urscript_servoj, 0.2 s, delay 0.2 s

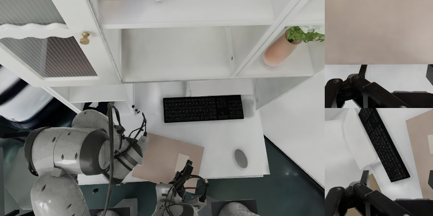R joints -13 -27 94 -166 -38 144 59, 230 -65 274, 67 -40 -63, -46 43 -77, 89. L joints 5 46 -21 -145 -56 180 -30, 296 161 39, -20 -22 -96, -94 30 12, 89. Camera 221 53 1290, 26 -4 -97, -6 -100 2
servoj([-0.2325, -0.4773, 1.6362, -2.8962, -0.6585, 2.5093, 1.0314]) # right
rq_move(0) # right
servoj([0.0796, 0.8039, -0.3686, -2.5240, -0.9850, 3.1430, -0.5212]) # left
rq_move(0) # left

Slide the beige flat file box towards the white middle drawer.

servoj([-0.3121, -0.7371, 2.3895, -2.7186, -0.4614, 2.3058, 1.2481]) # right
servoj([0.2440, 1.0489, -0.6871, -2.5854, -1.0387, 3.5352, -0.6568]) # left
